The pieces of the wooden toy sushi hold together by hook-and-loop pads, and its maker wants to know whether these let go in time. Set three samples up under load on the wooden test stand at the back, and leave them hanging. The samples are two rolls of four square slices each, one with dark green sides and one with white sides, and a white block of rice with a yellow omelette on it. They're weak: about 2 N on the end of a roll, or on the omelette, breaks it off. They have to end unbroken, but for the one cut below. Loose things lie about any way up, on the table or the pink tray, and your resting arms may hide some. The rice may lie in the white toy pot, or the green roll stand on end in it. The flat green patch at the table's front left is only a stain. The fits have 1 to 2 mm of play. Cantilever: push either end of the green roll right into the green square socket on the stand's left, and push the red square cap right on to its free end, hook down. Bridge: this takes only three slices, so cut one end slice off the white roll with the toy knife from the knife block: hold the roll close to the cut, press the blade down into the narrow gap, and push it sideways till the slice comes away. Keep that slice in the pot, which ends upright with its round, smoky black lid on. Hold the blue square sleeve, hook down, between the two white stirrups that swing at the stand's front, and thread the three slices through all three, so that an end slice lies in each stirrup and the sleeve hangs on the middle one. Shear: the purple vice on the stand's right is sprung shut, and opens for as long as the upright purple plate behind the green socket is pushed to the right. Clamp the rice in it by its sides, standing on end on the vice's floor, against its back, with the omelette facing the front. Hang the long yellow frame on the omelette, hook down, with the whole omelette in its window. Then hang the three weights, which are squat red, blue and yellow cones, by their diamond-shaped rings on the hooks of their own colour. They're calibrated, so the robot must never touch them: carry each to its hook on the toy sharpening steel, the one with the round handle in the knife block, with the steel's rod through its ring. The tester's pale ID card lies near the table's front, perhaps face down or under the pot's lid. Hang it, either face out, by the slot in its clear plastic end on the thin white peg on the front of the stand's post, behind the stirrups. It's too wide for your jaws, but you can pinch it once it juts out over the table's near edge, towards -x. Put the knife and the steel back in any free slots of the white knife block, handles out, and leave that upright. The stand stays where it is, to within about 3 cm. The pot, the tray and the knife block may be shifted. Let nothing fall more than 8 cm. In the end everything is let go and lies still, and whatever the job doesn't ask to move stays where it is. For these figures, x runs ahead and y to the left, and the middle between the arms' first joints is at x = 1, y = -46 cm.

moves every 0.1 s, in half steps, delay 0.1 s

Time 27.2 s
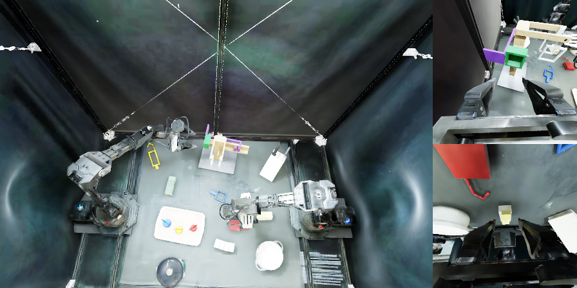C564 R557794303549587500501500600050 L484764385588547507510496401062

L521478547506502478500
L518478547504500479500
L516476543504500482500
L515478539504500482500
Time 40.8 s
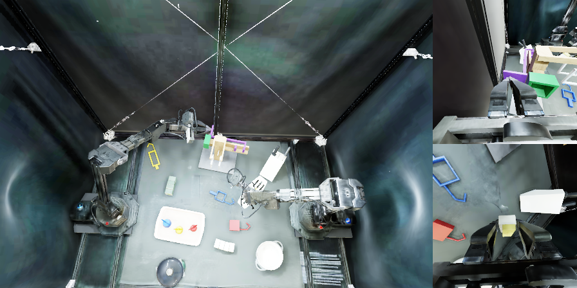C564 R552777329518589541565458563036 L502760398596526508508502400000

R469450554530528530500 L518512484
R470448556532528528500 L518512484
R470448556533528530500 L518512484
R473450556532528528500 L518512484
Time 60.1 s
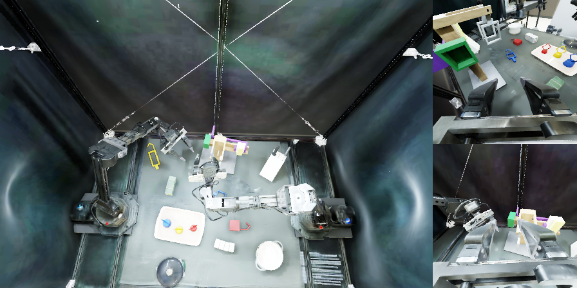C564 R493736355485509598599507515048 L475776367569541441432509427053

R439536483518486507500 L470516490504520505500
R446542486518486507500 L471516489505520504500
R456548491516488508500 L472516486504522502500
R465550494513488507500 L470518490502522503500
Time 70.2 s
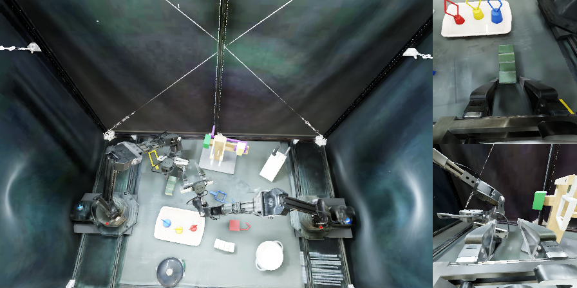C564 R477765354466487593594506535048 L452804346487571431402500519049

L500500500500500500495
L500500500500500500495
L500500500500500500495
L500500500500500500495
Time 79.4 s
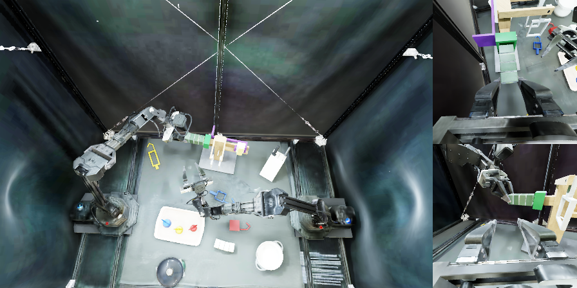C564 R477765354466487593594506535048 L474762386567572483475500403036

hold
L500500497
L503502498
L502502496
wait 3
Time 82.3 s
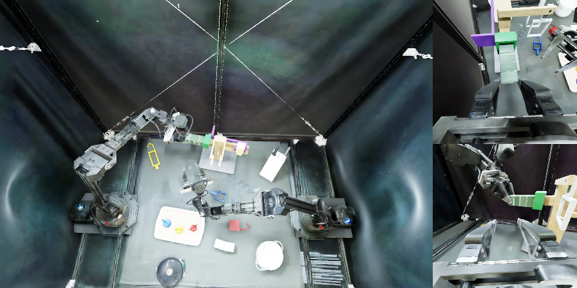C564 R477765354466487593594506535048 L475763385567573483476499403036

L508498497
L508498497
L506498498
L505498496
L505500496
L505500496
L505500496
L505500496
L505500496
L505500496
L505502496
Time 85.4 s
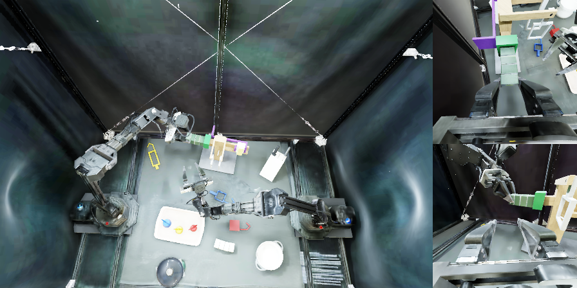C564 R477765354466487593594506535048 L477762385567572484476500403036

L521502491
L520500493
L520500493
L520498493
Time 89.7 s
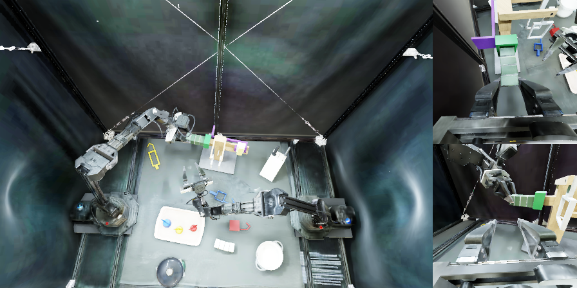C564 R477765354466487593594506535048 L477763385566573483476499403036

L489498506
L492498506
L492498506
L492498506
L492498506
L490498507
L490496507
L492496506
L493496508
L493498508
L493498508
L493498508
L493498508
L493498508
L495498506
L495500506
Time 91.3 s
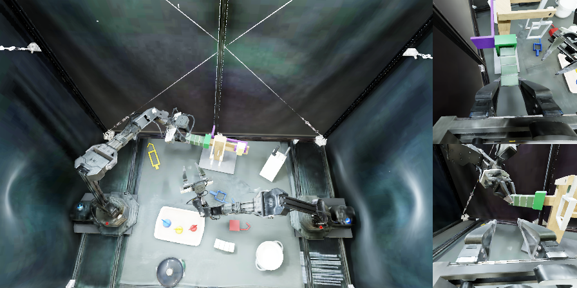C564 R477765354466487593594506535048 L477763385567573483476499403036

L497500502
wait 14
L498496501497498500500
L497490500
L497490500
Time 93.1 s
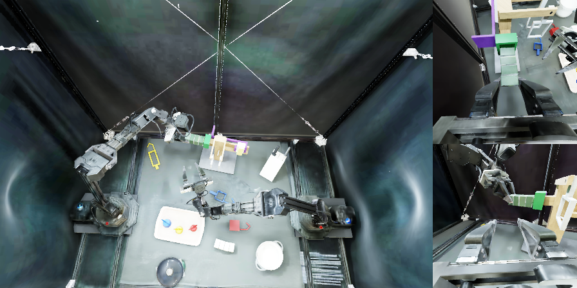C564 R477765354466487593594506535048 L476763385566573483476499403036

L501490502
L503494500
L504494502
L504494502
L504494502
L504494502
L504494502
L503494500
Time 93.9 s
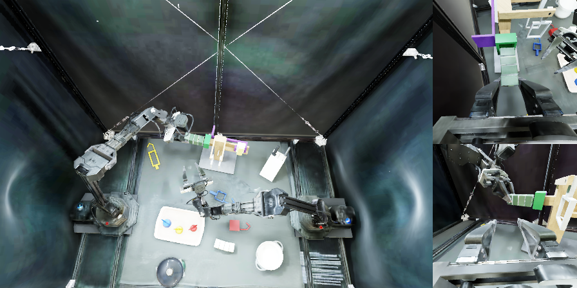C564 R477765354466487593594506535048 L475762385566573483477498403036

L501494502
L501494502
L502494503
L502494503
L501496502
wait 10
L503498500
hold
hold
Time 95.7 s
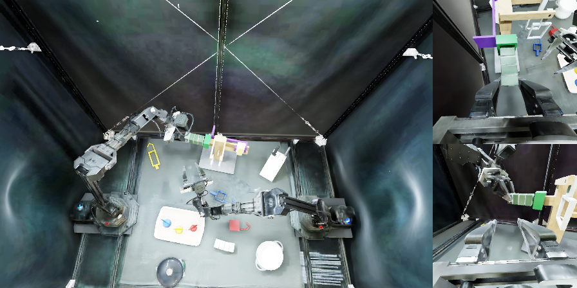C564 R477765354466487593594506535048 L476762385567573483477499403036

hold
hold
hold
hold
hold
hold
hold
L502502499
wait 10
L502502499
L503504500
L502504499
L502504499
L502504499
L502504499
L502504499
L502504499
L502504499
L500504500
L500504500
L500504500
L500504500
hold
hold
hold
hold
hold
hold
L503500498
L508498497
L509500496
L512500496498498501500
L507500500
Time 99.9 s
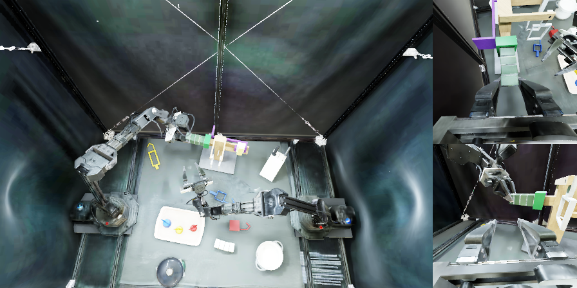C564 R477765354466487593594506535048 L477762385567573483477498403036

L506498501
hold
hold
hold
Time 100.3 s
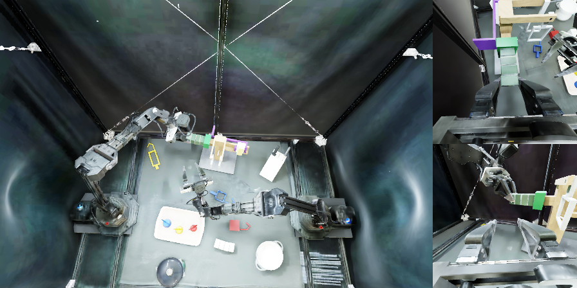C564 R477765354466487593594506535048 L478762385567573483478498403036

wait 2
L504500499
L510500497
L515502496
L516502498
L516500498
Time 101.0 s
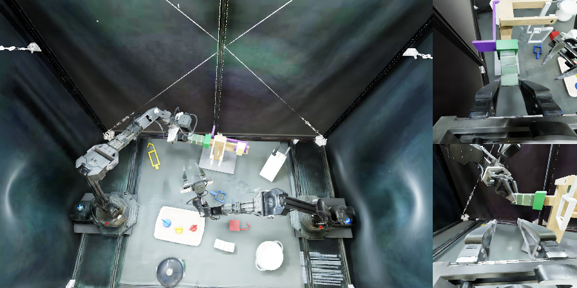C564 R477765354466487593594506535048 L480762384567573483478498403036

L515502496
L509502498
hold
hold
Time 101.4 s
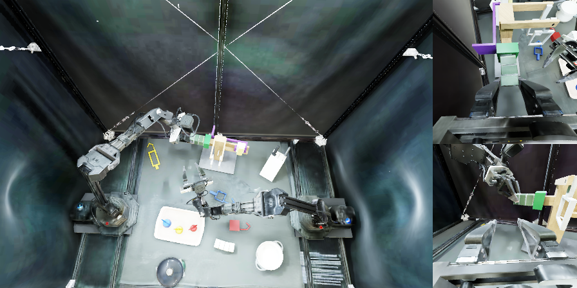C564 R477765354466487593594506535048 L482762384567573483478498403036

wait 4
L502502499499500496500
L504504499498500491500
L504504499498500491500
L503504498498498494500
L502504496
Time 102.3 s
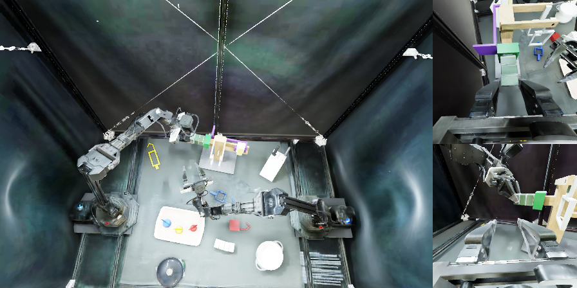C564 R477765354466487593594506535048 L482762385568571483477499403036

L502504496
L504502495
L502502496
L502502496
L502500496
L502502496
L502500496
L502502496
L502500496
L502502496
L502500496
L502502496
L502500496
L502502496
L502500496
L502502496
L502500496
L502502496
L502500496
L502502496
L502500496
L502502496
L502500496
L502500496
L502500496
L502500496
L502500496
L502500496
L504500495
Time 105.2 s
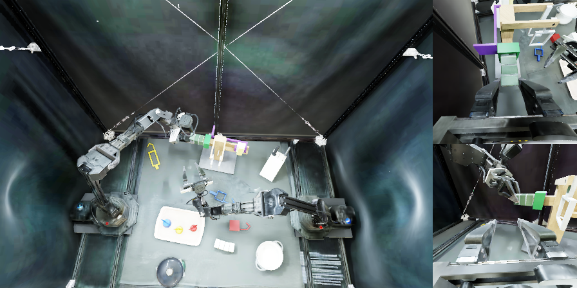C564 R477765354466487593594506535048 L482762385569570483478498403036

L504500495
L504500495
L504500495
L504500495
L504500495
L504500495
L504500495
L504500495
L504500495
L504500495
L504500495
L504500495499500498514
L504500495499500498512
L502500493499502498506
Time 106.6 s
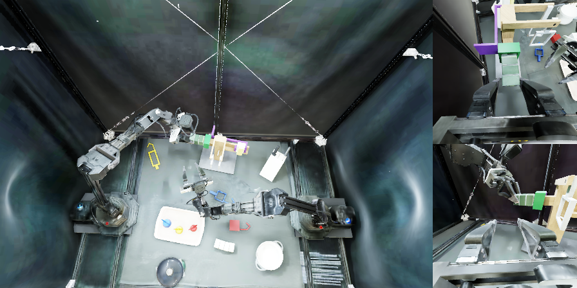C564 R477765354466487593594506535048 L482762385570570484479498402044

L498502494
L496502498
L494504499
R498474494493494488500 L493504500
R497452490487490473500 L493504500
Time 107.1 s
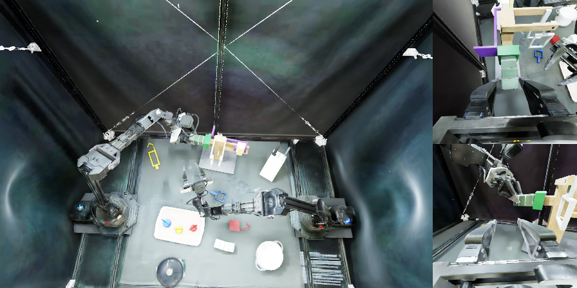C564 R477765354466488593594505535048 L483762384570569483478498402048

R500428487482486466500 L482490503
R503424485482484466500 L469476506
R510432487482480466500 L462462509
R516438491482478466500 L453452518
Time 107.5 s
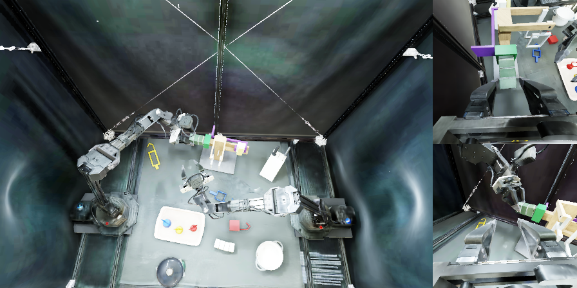C564 R476753352457504590590489543048 L482761383569570481476497403048

R524442499482478466500 L459446509506496501500
R532448506482480466500 L467446500507496502500
R543454513480480467500 L481448479508496501500
R549462518480480467500 L490454467508496501500
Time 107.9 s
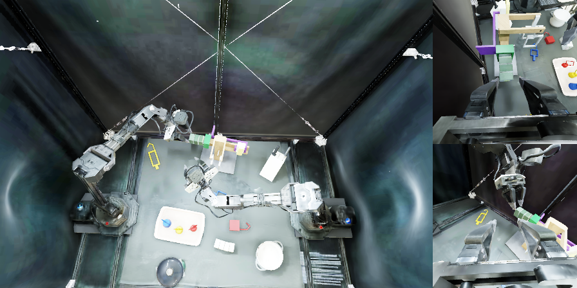C564 R480743350448523582578474557048 L477755384569570483478498402048

R553468520480480470500 L499460450508496501500
R555474519481478472500 L504470439507496502500
R557480519483480475500 L511478429507496502500
R557484519485480477500 L514486423507496502500
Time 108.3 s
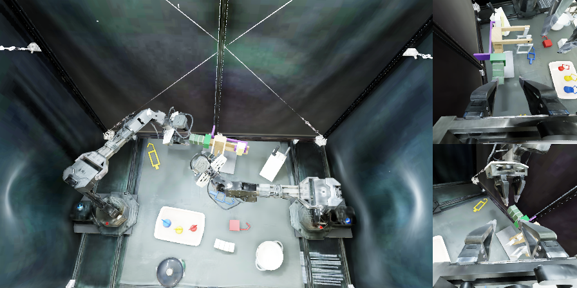C564 R489736352444542572563465569048 L478748375570571488481502402048

R541494514488488484500 L509494443
R538500516489490489500 L509502443
R539504515489486486500 L511510439502496503500
R542500518489486486500 L516510435505496504500
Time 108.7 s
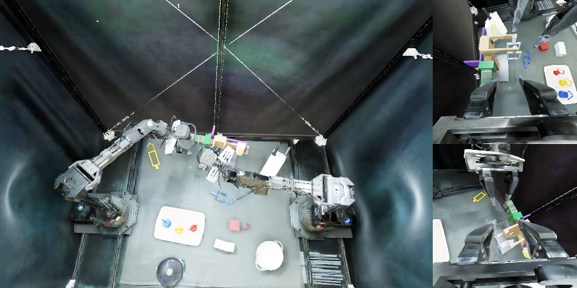C564 R497733354443552564551462577048 L482746364570571490482504402048

R543502520490488487500 L521516429505496504500
R543504517489488489500 L520520427505496504500
R543506517489488489500 L520526427505496504500
R528508514491492492500 L509520453
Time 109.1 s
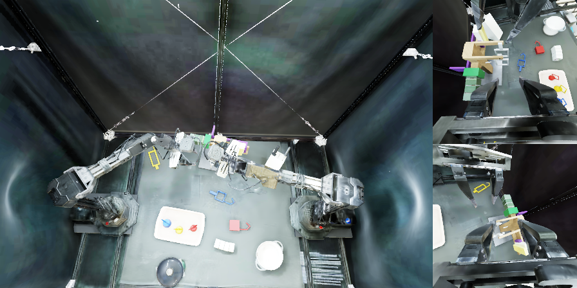C564 R505731357443560556540461583048 L487748351569572493485505401048

R529512515491492492500 L510524454
R535516513491490489500 L512528450505496504500
R545514519490488487500 L519534433505498504500
R533514517491494492500 L512524450
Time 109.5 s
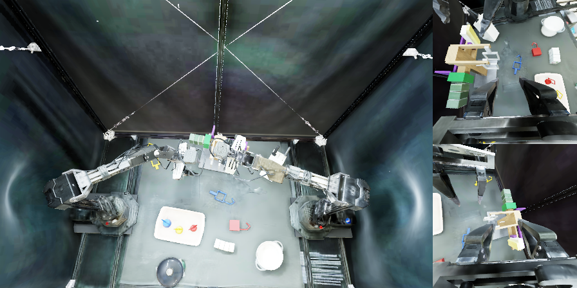C564 R511731358443565550531461587048 L490751341569572495487506401048

R533514517491492492500 L510528454
R537518515491488489500 L512534453504496502500
R546520520490488487500 L519538435504498499500
R535518519491494492500 L514528452
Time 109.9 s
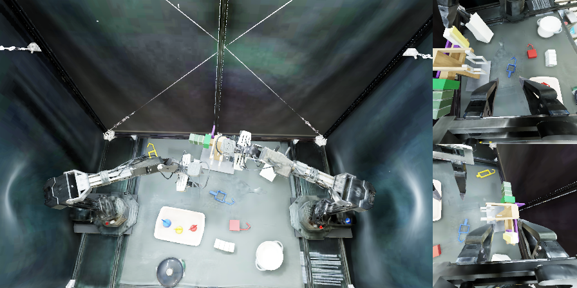C564 R518732361444570544522461590048 L494755330569572496487507401048

R535520516491492492500 L512530456
R538522514491486492500 L514538456504500499500
R547524519490486490500 L519546440503502498500
R535522519490492493500 L513540455
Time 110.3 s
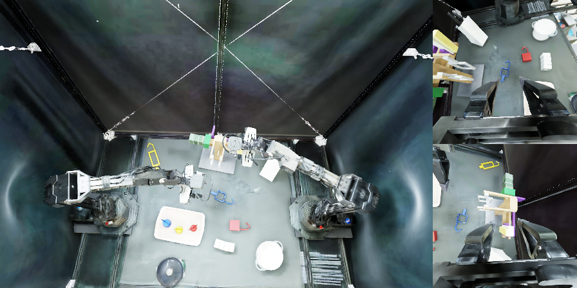C564 R525733363445575537511462592048 L498759320572570496488508401048

R535524516491490492500 L513542457502502499500
R539528515490486490500 L515548453502502499500
R550530519489484489500 L521552441502502496500
R537524519490490493500 L513542455
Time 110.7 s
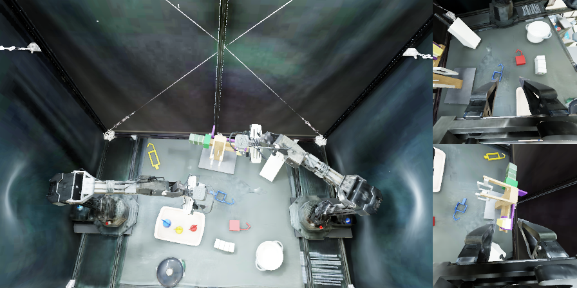C564 R533735365447579530500464593048 L502764310574567495487507401048

R539526518490490493500 L513544457503504498500
R543530517490484493500 L513550455502504496500
R554534521488482491500 L516556442501506494500
R542528518488490494500 L510544454502506496500
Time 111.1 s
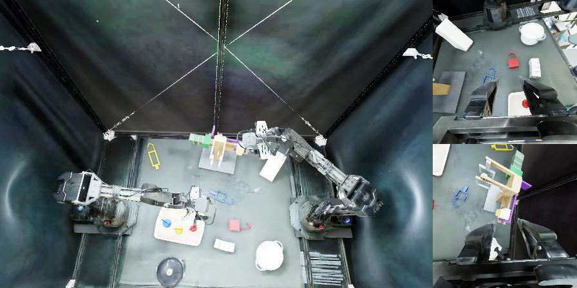C564 R541737368449583523488467594048 L505770300576564493486506401048

R543528517488488494500 L510544457501504494500
R549532518490482493500 L513550455500504493500
R561538524488480491500 L516556442500506493500
R543534520488488494500 L510544457501504494500
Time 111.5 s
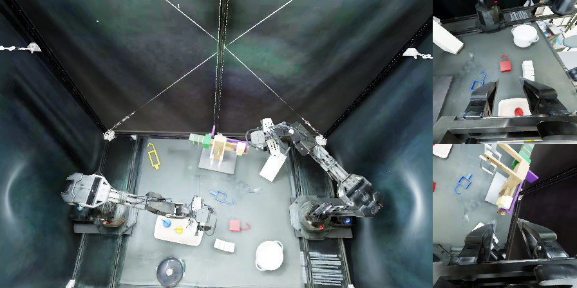C564 R551739370451586515475470592048 L509777290579560489484504401048

R545540519486486495500 L508542461501504494500
R553546520485480494500 L510546460499504496500
R568550526484478492500 L511552451500506493500
R573552527481480492500 L509548450500508493500
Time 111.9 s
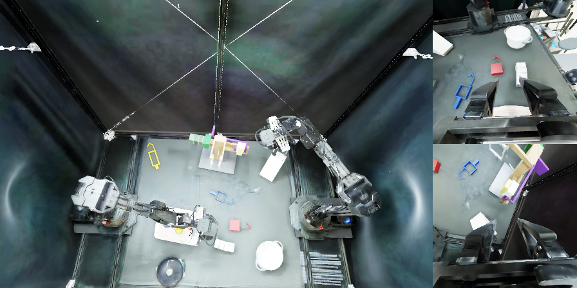C564 R561743373454589506462474589048 L511783281582556487482502402048

R571552524482478493500 L509544456500508493500
R570548522484476495500 L508538461500508493500
R569548520484476495500 L508532468498510494500
R569550518482474496500 L507526472499510496500
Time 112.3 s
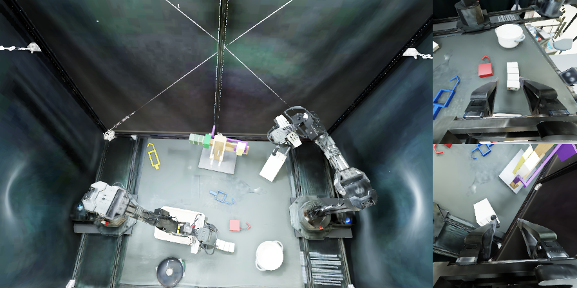C564 R575750376460591494447482583048 L513790273583552482479500402048

R563546517485476497500 L509518478501508494500
R564550514484474495500 L507508487502506496500
R560550512484474495500 L505502494
R550546509485478497500
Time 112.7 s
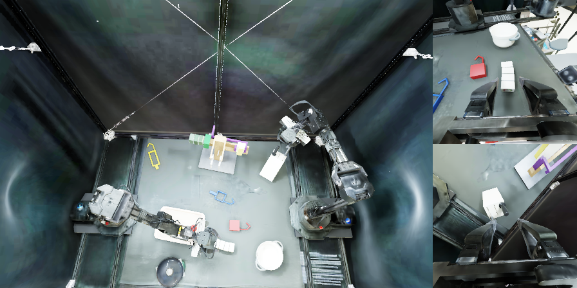C564 R586756378466592481432490573048 L514793269583551479476499403048

R542542506486480498500 L502500503
R532538503489482499500 L501500504
R526536501489484499500 L502500503
R521532501489488499500 L502500503
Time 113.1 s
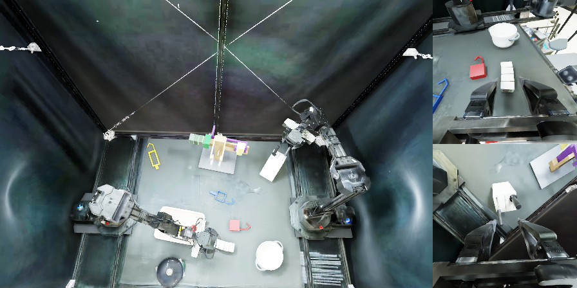C564 R594761377472592472422496563048 L514793269583551479476499403048

R514526502490494500500 L502500503
R511524501491494502500 L502500503
R508524501493494500500 L501500504
R510526500493492500500 L504498505
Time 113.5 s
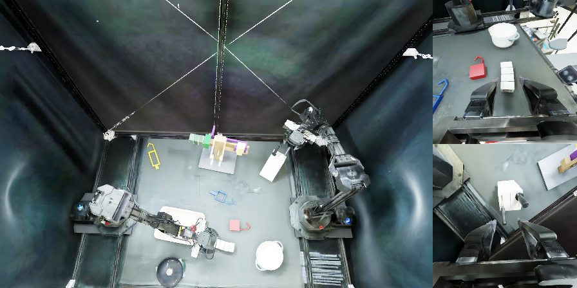C564 R596764377476592468419499558048 L514794269583551478475500403048

R510528497491492502500 L502500503
R510530497491492502500
R509526496490496500500
R504524495490500500500 L502498506
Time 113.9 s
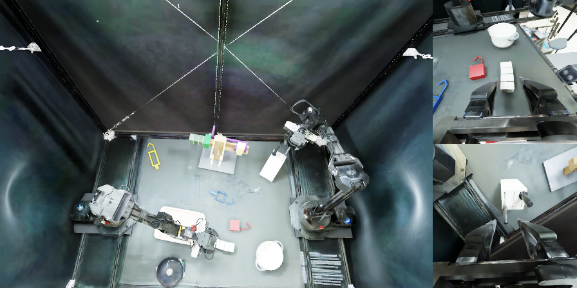C564 R598765377478592467415499553048 L514794269583551478475500403048

R501520494490500503500 L502498506
R500520497491502502500 L501498504
R500520497491502502500 L501500504
R500518497492502503500 L501500504
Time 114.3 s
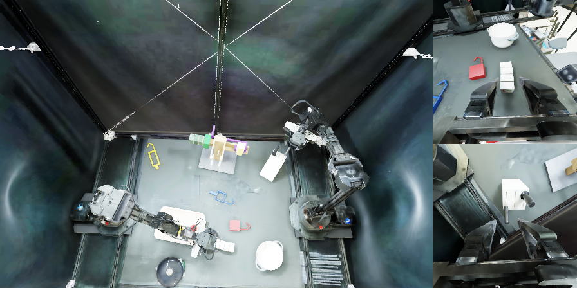C564 R598766377479591466415500552048 L514794268583551478474500403048

R500518497492502503500 L502498503
R500518497492502503500 L501500504
R500518497492502503500 L501500504
R499518496492502503500 L501500504
R499518496491502502500 L501500504
R499516498492502503500 L501500504
R500516497492502503500 L501500504
R499516498492502503500 L501500504
R499516498492502503500 L501500504
R499516498492502503500
R499516498492502503500
R499516498492502503500
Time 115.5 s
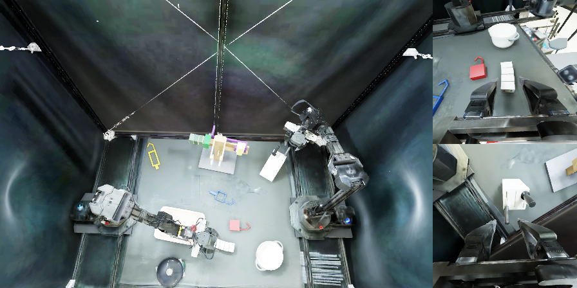C564 R598766377479591465415500552048 L514794269584551478475500403048

R500512497494502502500
R500510497
R499506498
R500504497
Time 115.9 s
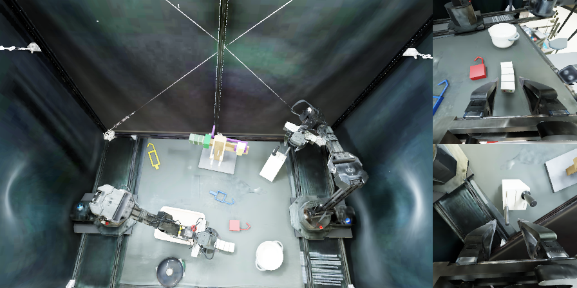C564 R598768377478590463415501553048 L514794269584551478475500403048

hold
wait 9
R496514498502500499495 L513514497500500500506
R492526496504500499495 L526524495499500498506
R489524496504500499495 L525524496
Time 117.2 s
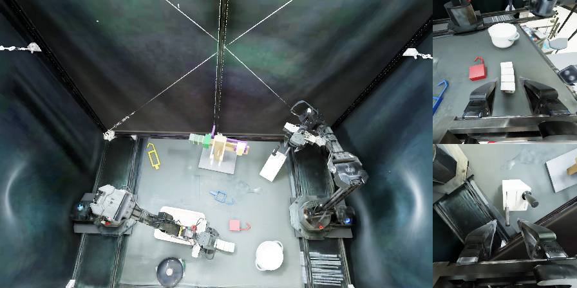C564 R598769376477590463416501554045 L515795269584550478475500403051

R488520494503498500495 L522520499
R488514494503498500495 L519520498
R490514493503498500495 L518520497
R490512493503498500495 L515516496
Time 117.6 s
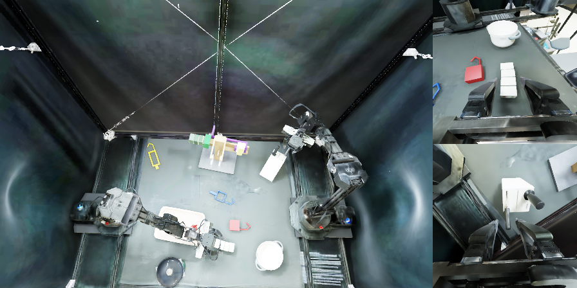C564 R598773376477590464416501554038 L519799268584550478475500403053

R491510494 L513516497
R490504497 L509508498
R490504497 L510508500
R492504496 L510510500
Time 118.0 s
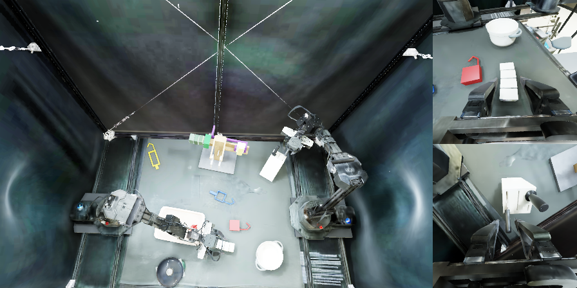C564 R597775375477591464416500554035 L520801267584550478474500403053

R491506494 L512512499
R490504497 L509508498
R492500499 L506504501
R493498498
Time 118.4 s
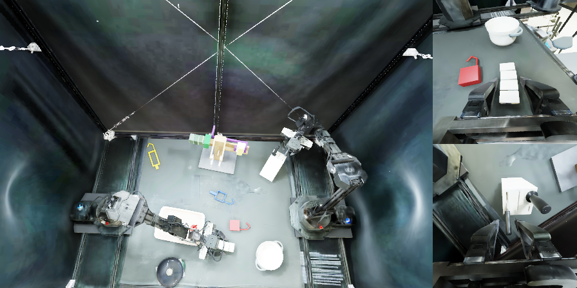C564 R597777374477591464416500554035 L522803267584550478475500403053

R493498498
R493498498
R494496499
R494498499
R494498499
R494496499
R494496499
R494498499
R494496499
R494496499
R494498499
R494496499
R493496500
R493496500
R493496500
R493496500
R493496500
R494496499
R497496500
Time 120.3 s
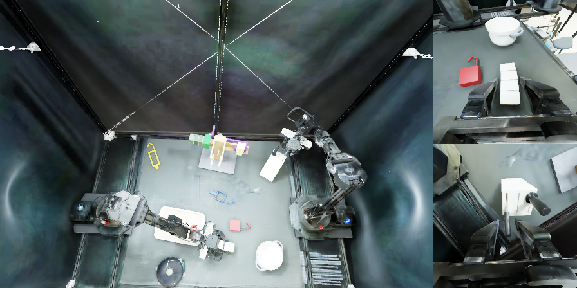C564 R596777374478591464416500554035 L522803267584550478475500403053

R498496501
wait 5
L500502500501500502495
L500500500500500500495
L500500500500500500493
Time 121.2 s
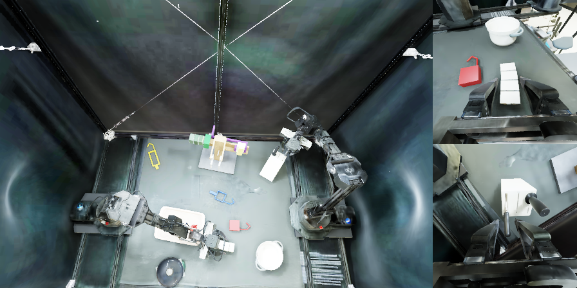C564 R596777374478591464415500553035 L522803267584550478475500403050

L500500500500500500493
L500500500500500500493
L500500500500500500493
L500498500500500500493
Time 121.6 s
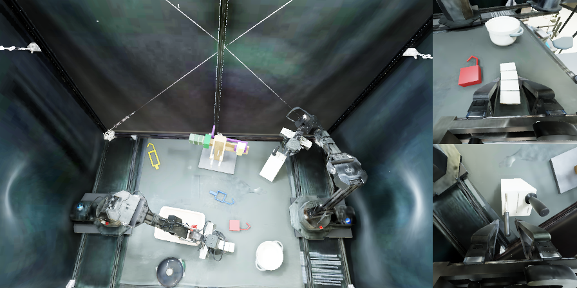C564 R596777374478591465415500553035 L522803267584550478475500403041

L500500500500500500493
L500500500500500500493
L500500500500500500493
L500500500500500500495
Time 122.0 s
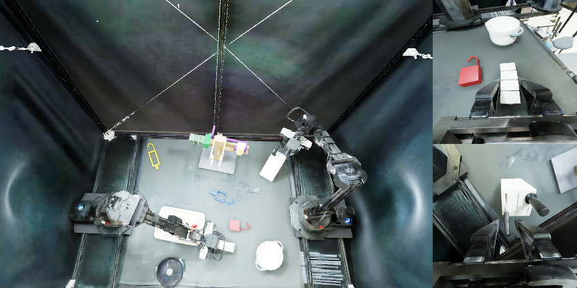C564 R596777374478591465415500553035 L522803267584550478475500403036

L500500500500500500506
hold
hold
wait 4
R500500500500500500466
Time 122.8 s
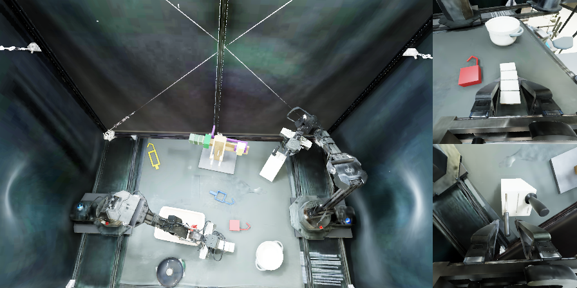C564 R596777374478591465415500553035 L522803267584550478475500403036

R500500500500500500466
R500500500500500500480
R500500500500500500491
R500500500500500500491
